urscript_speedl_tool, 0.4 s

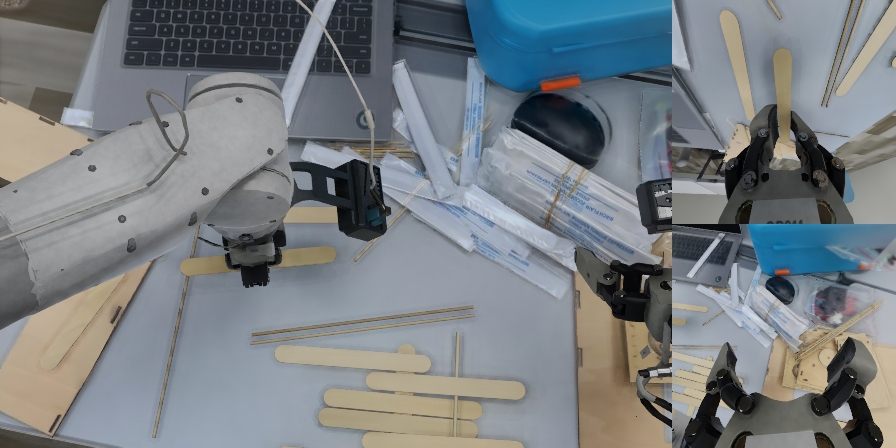R 270 879 334, -12 58 81, 99 0 14, 126. L -75 983 355, 0 100 1, 11 1 -99, 15. Camera 1023, 0 93 37, 100 0 0

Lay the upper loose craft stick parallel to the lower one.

speedl(in_tool([0.000, 0.000, 0.000, 0.00, 0.00, 0.00]), a=5) # right
rq_move(0) # right
speedl(in_tool([0.022, 0.014, 0.053, -0.01, 0.00, 0.20]), a=5) # left
rq_move(238) # left
